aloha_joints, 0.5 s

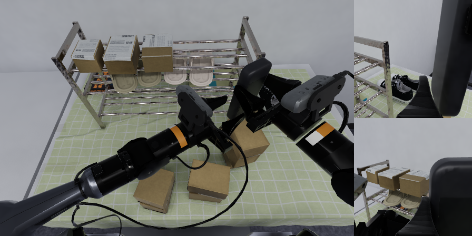R joints 31 51 -61 7 13 -6, 268 -134 477, 85 53 1, 53 -85 -1, 62. L joints -59 83 -71 3 -7 -3, 257 -103 409, 53 -85 -1, -85 -53 1, 54. Camera -5 7 749, 58 3 -82, 0 -100 -3
[-1.035, 1.441, -1.239, 0.048, -0.128, -0.052, 0.54, 0.536, 0.894, -1.068, 0.118, 0.221, -0.100, 0.62]

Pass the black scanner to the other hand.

[-1.036, 1.512, -1.299, 0.027, -0.147, -0.023, 0.50, 0.536, 0.894, -1.068, 0.118, 0.221, -0.100, 0.21]
